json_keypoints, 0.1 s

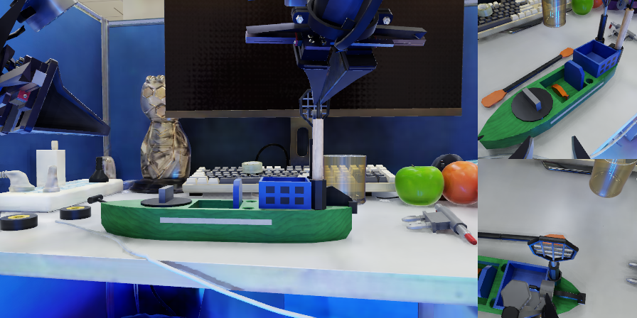R 371 -105 164, 76 5 -65, 6 -100 0, 3. L 317 126 128, 64 -68 -34, -73 -69 1, 26. Camera -33 -16 111, 100 0 -4, 0 -100 0
{"right": {"points": [279.7, -110.1, 241.3, 370.5, -92.9, 163.9, 371.9, -116.1, 163.8]}, "left": {"points": [240.0, 208.6, 169.3, 300.3, 110.5, 128.3, 334.0, 142.5, 127.7]}}

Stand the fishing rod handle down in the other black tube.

{"right": {"points": [280.7, -109.5, 238.7, 371.5, -94.5, 160.9, 372.6, -114.5, 160.9]}, "left": {"points": [240.1, 208.6, 169.4, 300.6, 110.7, 128.3, 334.0, 142.5, 127.8]}}
